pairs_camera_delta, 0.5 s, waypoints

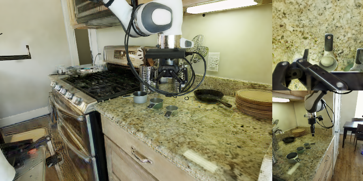R 131 8 623, 4 96 28, -90 -9 43, 88. Camera 341, -4 -95 -32

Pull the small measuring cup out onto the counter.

position x=-1 y=+3 z=+5 rotation rx=+0.4 ry=-0.4 rz=+1.0
